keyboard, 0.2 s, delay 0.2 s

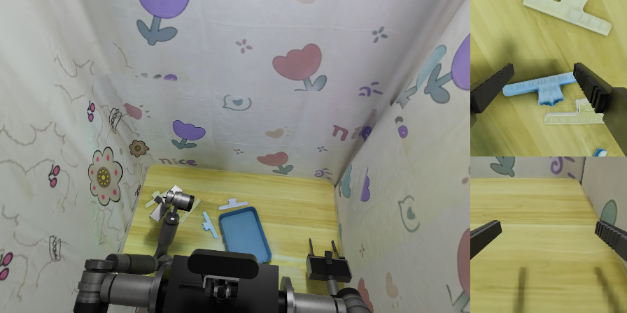R 404 1237 359, 7 41 91, 100 1 -8, 92. L -303 1232 510, -26 93 24, 54 -6 84, 60. Camera 1310, 2 84 55, 100 -2 0

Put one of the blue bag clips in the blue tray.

L> d4 f3 s1 k1 q1 x1
